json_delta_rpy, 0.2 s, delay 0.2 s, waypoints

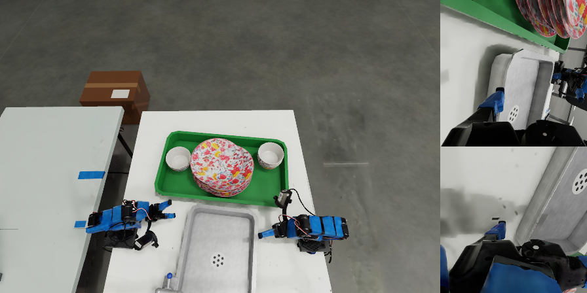R -2 -187 51, 0 52 -85, -33 80 49, 116. L 34 151 95, 16 -80 -58, 14 -57 81, 116. Camera -199 -33 934, 53 4 -85, 5 -100 -1

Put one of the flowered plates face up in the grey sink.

{"left": {"position": {"x": 24.3, "y": -9.9, "z": 17.0}, "rotation": {"roll": -3.0, "pitch": -0.5, "yaw": 4.8}, "grip": 0.62}}
